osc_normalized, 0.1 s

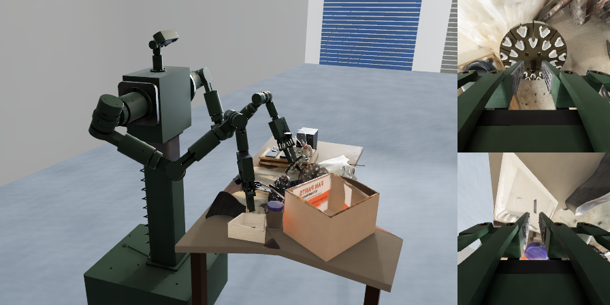R 522 -261 99, 14 1 -99, -53 85 -7, 17. L 557 334 88, 47 -18 -87, -36 -93 0, 32. Camera 949 -1674 859, -32 88 -34, 94 34 0

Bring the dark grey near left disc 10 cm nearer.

[0.000, 0.000, 0.000, 0.000, 0.000, 0.000, 0.59, 0.011, -0.005, -0.023, 0.000, 0.000, 0.000, 0.28]
